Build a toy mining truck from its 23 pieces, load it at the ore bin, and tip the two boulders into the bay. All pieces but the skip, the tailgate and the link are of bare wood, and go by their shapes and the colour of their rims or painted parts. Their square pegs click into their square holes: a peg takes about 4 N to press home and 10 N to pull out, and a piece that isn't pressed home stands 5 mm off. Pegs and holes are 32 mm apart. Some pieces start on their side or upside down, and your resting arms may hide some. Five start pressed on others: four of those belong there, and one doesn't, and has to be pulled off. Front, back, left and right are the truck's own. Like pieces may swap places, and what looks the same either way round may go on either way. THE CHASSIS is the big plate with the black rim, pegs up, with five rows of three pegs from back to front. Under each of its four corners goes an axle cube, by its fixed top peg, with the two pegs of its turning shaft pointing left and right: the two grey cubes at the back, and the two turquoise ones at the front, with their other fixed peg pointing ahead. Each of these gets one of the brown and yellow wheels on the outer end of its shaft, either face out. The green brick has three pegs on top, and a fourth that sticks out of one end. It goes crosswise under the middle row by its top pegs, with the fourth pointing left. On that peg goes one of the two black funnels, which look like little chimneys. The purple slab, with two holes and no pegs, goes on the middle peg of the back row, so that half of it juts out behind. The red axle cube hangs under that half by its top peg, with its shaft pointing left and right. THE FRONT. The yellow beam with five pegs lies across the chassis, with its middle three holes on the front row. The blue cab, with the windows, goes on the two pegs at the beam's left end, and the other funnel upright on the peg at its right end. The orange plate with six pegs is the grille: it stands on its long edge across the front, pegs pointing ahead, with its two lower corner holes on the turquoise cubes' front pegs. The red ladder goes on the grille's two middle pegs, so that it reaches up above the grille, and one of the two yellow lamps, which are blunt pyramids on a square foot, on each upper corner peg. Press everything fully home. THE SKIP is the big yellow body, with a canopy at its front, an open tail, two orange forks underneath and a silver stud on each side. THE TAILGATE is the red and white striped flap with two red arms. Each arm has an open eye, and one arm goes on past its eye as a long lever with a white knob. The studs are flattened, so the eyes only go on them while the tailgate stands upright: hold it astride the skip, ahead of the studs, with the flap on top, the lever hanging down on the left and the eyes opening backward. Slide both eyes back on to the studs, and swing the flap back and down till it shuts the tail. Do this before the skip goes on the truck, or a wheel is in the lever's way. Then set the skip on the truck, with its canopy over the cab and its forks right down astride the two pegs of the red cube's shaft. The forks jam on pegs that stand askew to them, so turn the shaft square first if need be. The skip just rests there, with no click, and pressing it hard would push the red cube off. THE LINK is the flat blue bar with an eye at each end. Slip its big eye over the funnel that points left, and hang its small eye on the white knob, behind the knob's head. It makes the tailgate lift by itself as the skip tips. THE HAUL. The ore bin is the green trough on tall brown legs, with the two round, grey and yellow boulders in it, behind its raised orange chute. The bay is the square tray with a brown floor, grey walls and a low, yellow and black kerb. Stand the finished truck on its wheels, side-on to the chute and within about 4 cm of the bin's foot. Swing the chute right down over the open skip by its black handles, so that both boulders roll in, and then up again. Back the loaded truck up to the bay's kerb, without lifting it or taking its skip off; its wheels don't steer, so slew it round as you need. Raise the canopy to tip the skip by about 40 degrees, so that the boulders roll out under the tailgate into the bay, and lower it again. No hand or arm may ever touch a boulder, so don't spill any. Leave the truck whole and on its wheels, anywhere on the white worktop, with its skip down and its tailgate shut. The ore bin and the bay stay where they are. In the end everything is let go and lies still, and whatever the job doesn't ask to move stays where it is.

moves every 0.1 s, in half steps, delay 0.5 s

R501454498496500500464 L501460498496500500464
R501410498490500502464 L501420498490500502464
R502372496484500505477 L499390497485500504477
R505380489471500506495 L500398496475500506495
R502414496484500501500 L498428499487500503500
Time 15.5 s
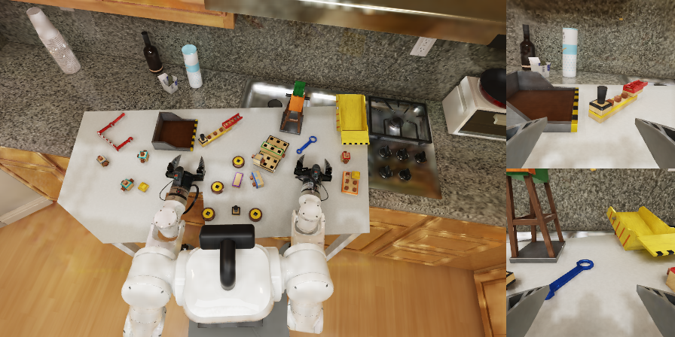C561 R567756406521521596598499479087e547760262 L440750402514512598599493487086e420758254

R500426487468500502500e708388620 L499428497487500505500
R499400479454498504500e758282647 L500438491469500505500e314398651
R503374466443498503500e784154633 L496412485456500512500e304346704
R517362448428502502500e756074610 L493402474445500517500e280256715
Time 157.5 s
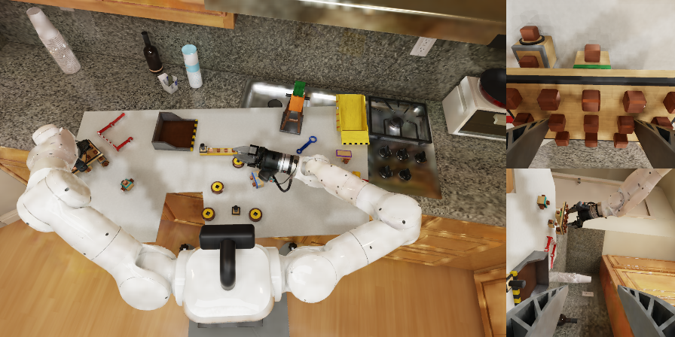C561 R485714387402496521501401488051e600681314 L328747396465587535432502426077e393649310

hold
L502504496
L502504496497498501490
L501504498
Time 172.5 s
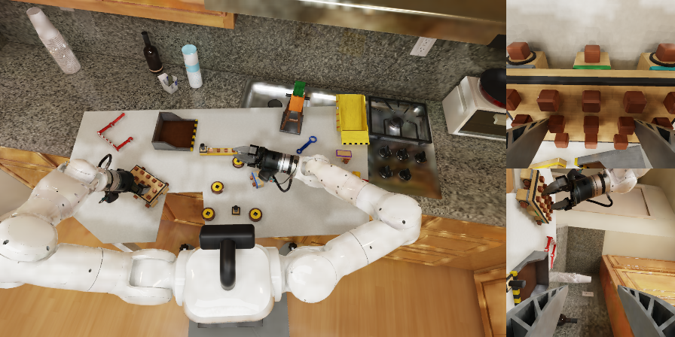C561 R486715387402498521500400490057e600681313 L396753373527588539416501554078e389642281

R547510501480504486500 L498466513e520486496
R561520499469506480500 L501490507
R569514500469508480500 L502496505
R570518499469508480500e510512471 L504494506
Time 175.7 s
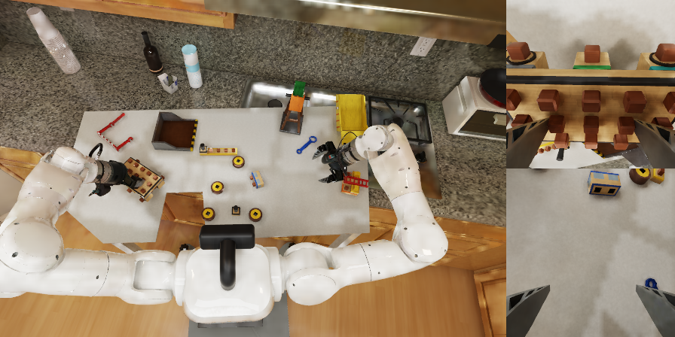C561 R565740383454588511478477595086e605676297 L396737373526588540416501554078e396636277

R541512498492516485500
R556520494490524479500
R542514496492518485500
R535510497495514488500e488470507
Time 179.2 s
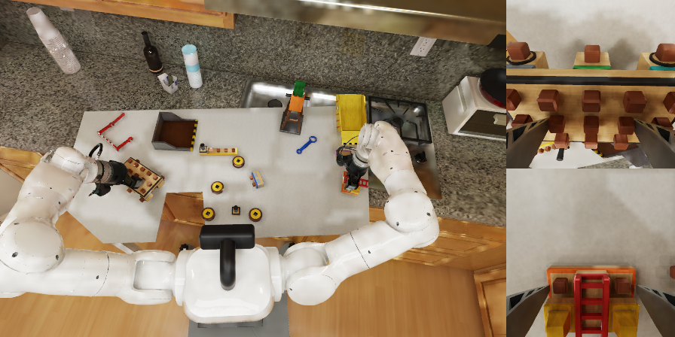C561 R600758382500600501523499597086e596661307 L396737373526588540416501554078e396636277

R501504498500500500460
R501504498500500500460
R501502498500500500460
R501502498500500500460
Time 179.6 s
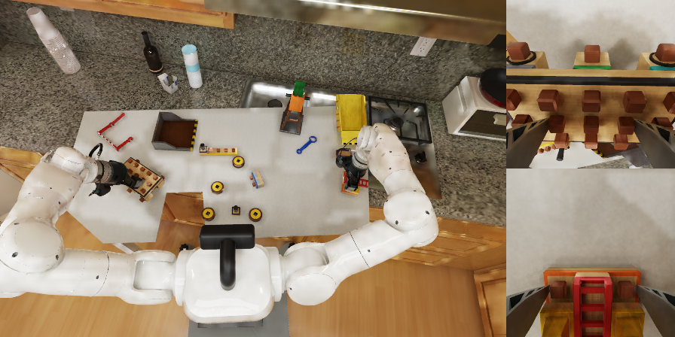C561 R601761382500600501523499597086e596661308 L396737373526588540416501554078e396636277

R500502500500500500460
hold
hold
hold
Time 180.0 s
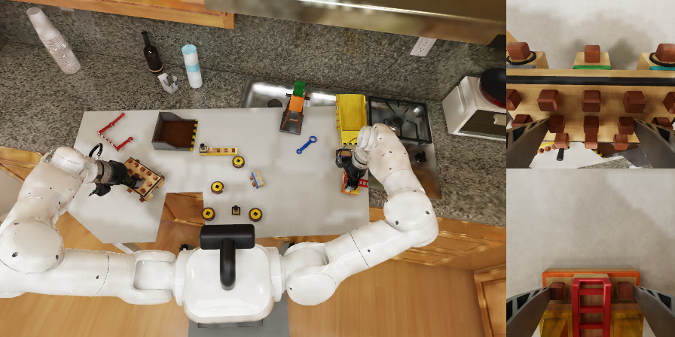C561 R601761382500600501523499597077e596661308 L396737373526588540416501554078e396636277

hold
L513500500501514507490
L527498500503528513490
L538498499502536514490
L541500498500536513490
L543500499500536513490
L544500497502536514490
L546500498502536514490
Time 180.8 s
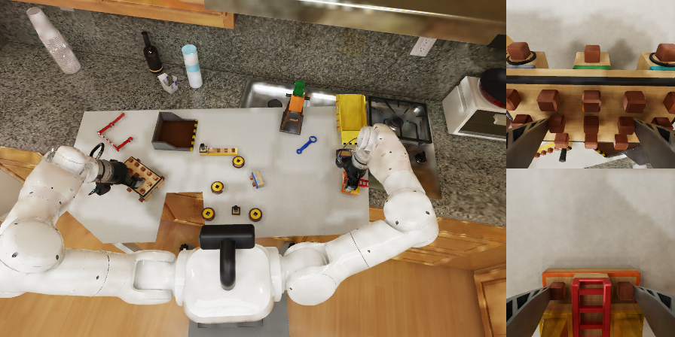C561 R601761382500600501523499597077e596661308 L397736373526588539419497559078e397635277

L546500496501536512490e523486520
L546500496501538512490e522488522
L544502497500538513490
L546502498501536512490
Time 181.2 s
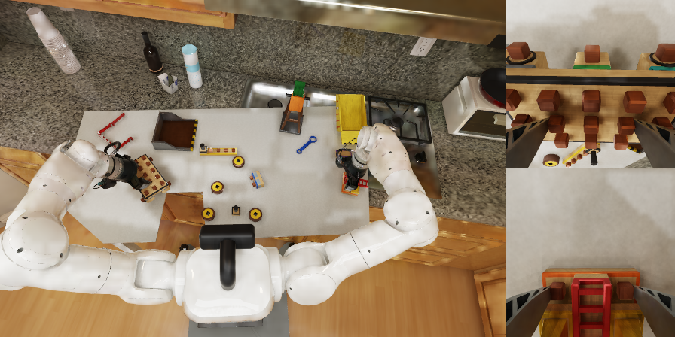C561 R601761382500600501523499597077e596661308 L406736373526590534438489578078e399634279

L546500496500536509490
L546500496500538509490
L545500500502538510490
L545498500502538510490
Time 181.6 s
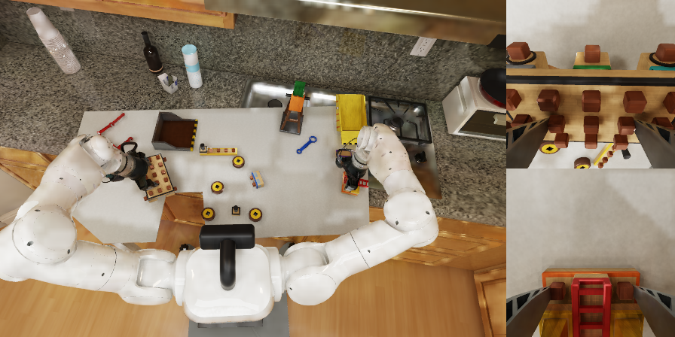C561 R601761382500600501523499597077e596661308 L415735372526592529462483591078e403632282

L546500498502538510490
L545500500502538510490
L545498500501538507490
L545498500501538507490
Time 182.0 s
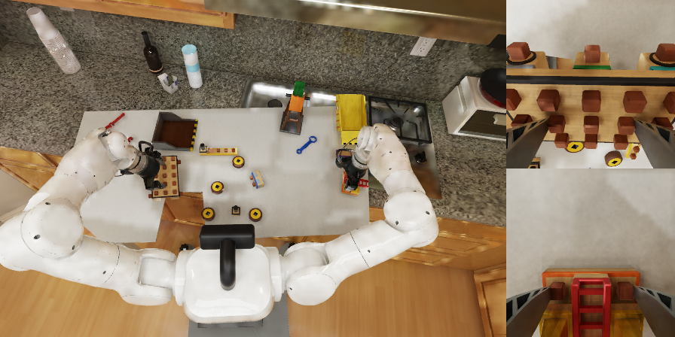C561 R601761382500600501523499597077e596661308 L424735372527594522488480597078e405631286

L544498502501536507490
L545500500502538505490
L545500500502538505490
L545500500502538505490
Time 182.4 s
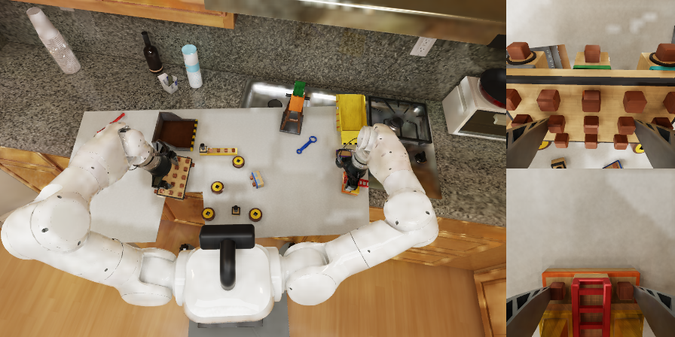C561 R601761382500600501523499597077e596661308 L434735371526595516516479596078e408630290

L544498502502538505490
L544498502501538503490
L545498500501538503490
L544498502501538503490
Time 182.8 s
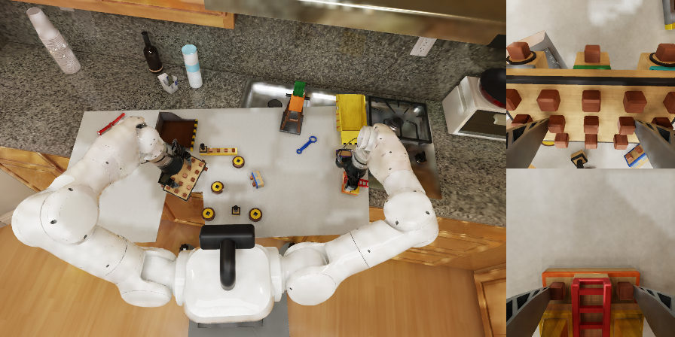C561 R601761382500600501523499597077e596661308 L443735371526596510543479588078e410630295

L544498502501538503490
L544500502502538501490
L545500500502538501490
L544498502503538499490
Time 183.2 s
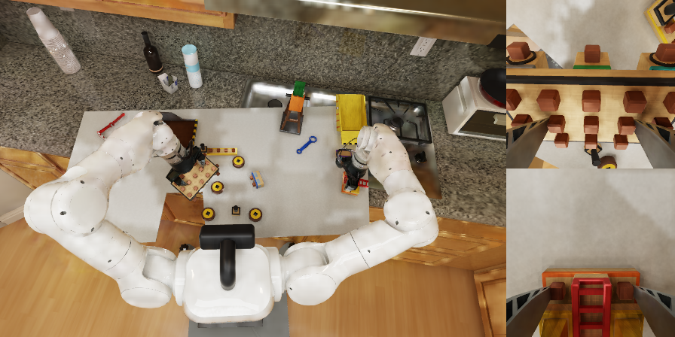C561 R601761382500600501523499597077e596661308 L452734371525597504566480573078e413630300

L543498503503536499490
L526500502500522500490
L523500503500518500490e484518523
L521500502503520499490e479522525
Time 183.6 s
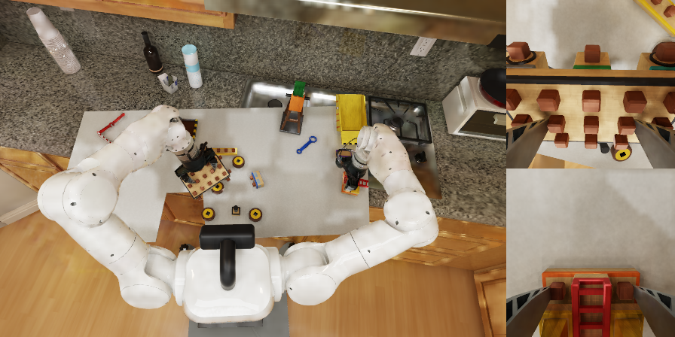C561 R601761382500600501523499597077e596661308 L461734370524597498583480552078e416631305

L528498503502520496490
L520498501501516498490
L513500502500514500490
L513500500501516498490e481524524
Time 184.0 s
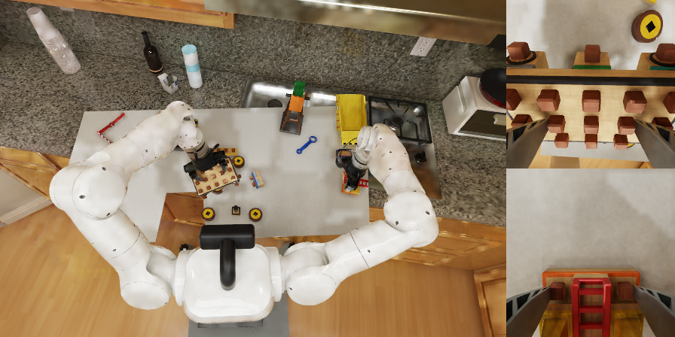C561 R601761382500600501523499597077e596661308 L467734370524597494592480532078e419633310

L514500503501518498490e475530528
L519500503499516497490
L517500502501512498490
L505500503
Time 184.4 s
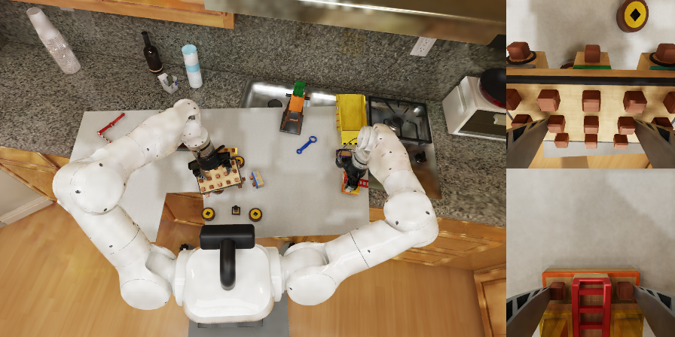C561 R601761382500600501523499597077e596661308 L471733370524597492595479521078e417635313

Le489512508
Le489512508
hold
hold
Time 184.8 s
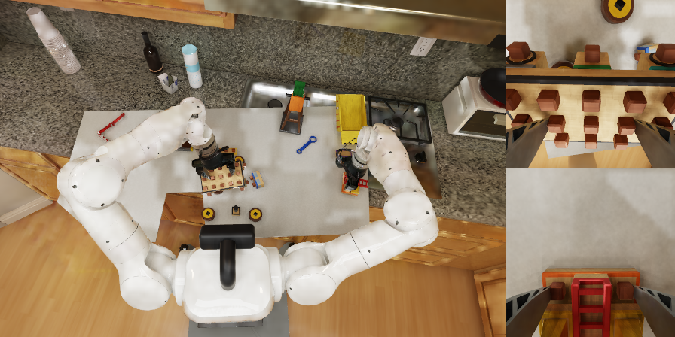C561 R601761382500600501523499597077e596661308 L474733370523597489597477509078e414639318

hold
R506456505501500498490
R511412510503500495490
R531416537513496487490
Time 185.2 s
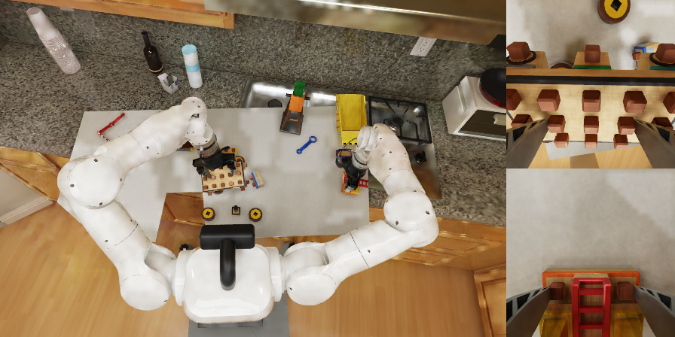C561 R601761382500600501523499597077e596661308 L475733370524597489597477507078e413641318

R545452553519492480490
R542476545516494481490
R541476549517494479490
R544476555518492478490
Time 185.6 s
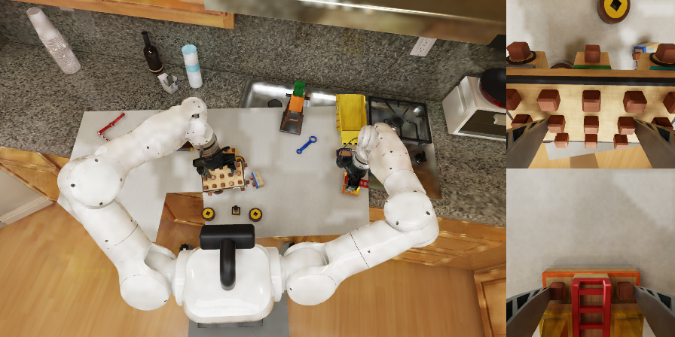C561 R601757381500600500522500597077e595660307 L475733370523597489597477507078e413641319

R532480547516492481490
R530480548516490481490
R533476556519488480490
R528478547515490483490
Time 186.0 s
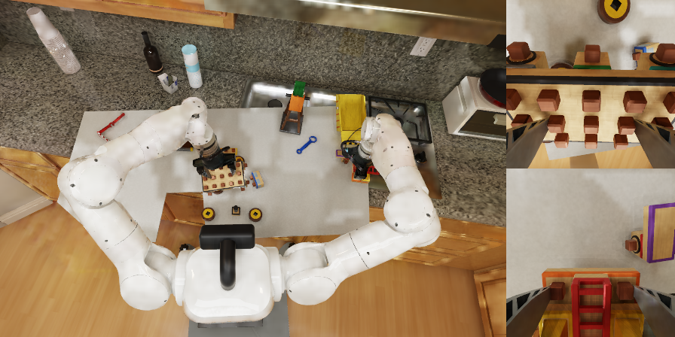C561 R609748390512599511517486598077e594657306 L475733370523597489597477507078e413641319

R524478547515490483490
R524470556519488480490
R518474545515490483490
R515472547515488483490
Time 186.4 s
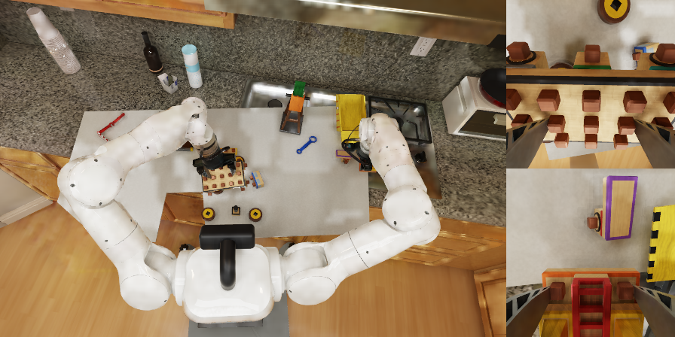C561 R616744401525594525508472596077e593656307 L475733370523597489597477507078e413641319

R515466556519486480490
R511470546516488486490
R505466549517486484490e504508500
R505454563521482479490
